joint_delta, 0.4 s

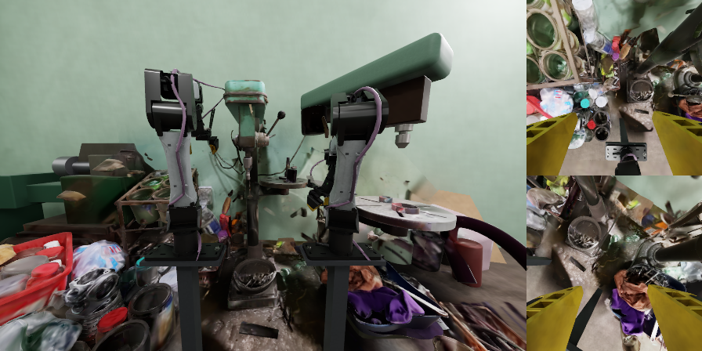R joints -20 64 36 -46 -20 -49, 216 -239 447, 35 23 -91, 53 -85 -1, 83. L joints 13 78 98 -83 5 11, 276 272 680, 46 2 -89, 3 -100 -1, 94. Camera -416 2 655, 99 0 -12, 0 -100 0

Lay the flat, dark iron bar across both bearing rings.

R594570407666518528499
